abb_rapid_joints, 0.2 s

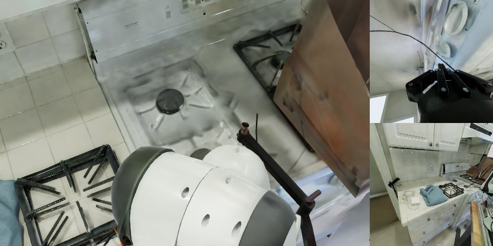R joints -68 21 -18 -161 0 213 36, 478 6 -13, 53 -6 -85, 41 89 19, 0. Camera 19 -39 1013, 46 31 -83, 56 -83 0
MoveAbsJ [-67.7,20.9,-18.4,-160.9,-0.2,213.0,35.8], vmax, fine, tool0;
g_MoveTo 0.0;

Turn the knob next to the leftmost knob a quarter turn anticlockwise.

MoveAbsJ [-69.4,26.3,-16.7,-158.0,-1.4,216.0,37.8], vmax, fine, tool0;
